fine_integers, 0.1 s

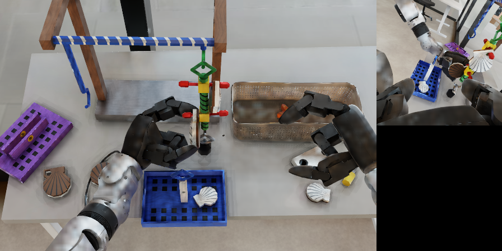R 315 -115 182, -8 95 -31, 90 20 38, 61, tips -25 62 126, -23 132 118, -53 60 56. L 374 30 118, -3 -95 31, 99 1 12, 56, tips 5 49 129, 6 115 134, 42 40 58. Camera -3 -1 702, 55 5 -83, 6 -100 -2
31541,-11527,18221,-10762,-18083,-12371,6078,-2454,6187,12604,-2341,13235,11804,-5333,5991,5649,37449,2975,11822,10364,8839,-12562,5606,532,4940,12910,584,11505,13357,4230,4041,5846

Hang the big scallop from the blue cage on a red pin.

31533,-11540,18233,-10752,-18088,-12354,6663,-2451,6198,12604,-2321,13161,11802,-5330,5990,5639,37454,2947,11817,10368,8832,-12543,1310,533,4937,12909,587,11516,13358,4230,4041,5844
